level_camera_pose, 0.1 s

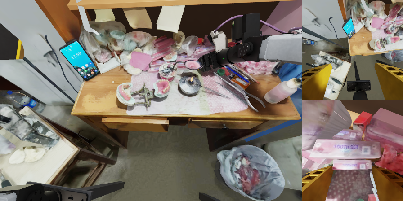R 226 434 432, -25 76 60, 92 0 39, 81. L -311 158 210, 8 89 45, 99 0 -16, 93. Camera 612, -5 87 49, 100 6 0
R556609358475576560592500539081 L422540302508589545599500484093

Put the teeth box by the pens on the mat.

R557602358475574562592499539073
